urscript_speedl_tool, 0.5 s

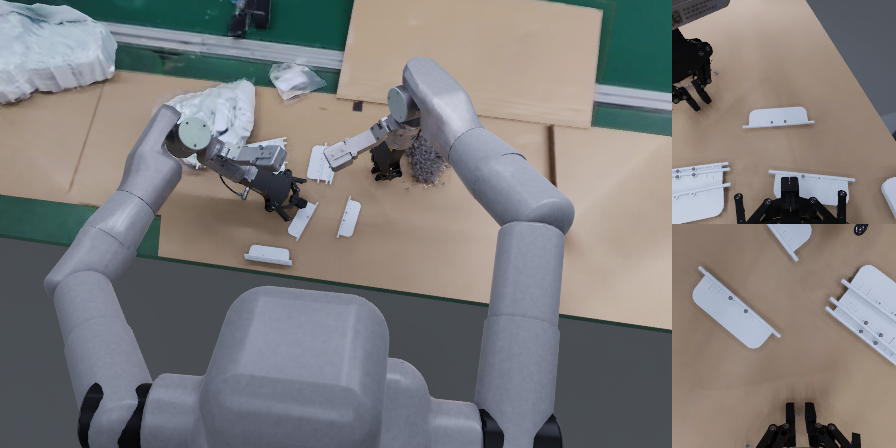R 92 1157 525, -19 98 -9, -44 0 90, 10. L -65 1147 453, 78 56 -27, -33 1 -94, 0. Camera 1175, 0 94 34, 100 0 0

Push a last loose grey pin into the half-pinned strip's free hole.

speedl(in_tool([-0.004, 0.002, 0.014, 0.00, 0.00, 0.00]), a=5) # right
rq_move(216) # right
speedl(in_tool([0.000, 0.000, 0.000, 0.00, 0.00, 0.00]), a=5) # left
rq_move(255) # left
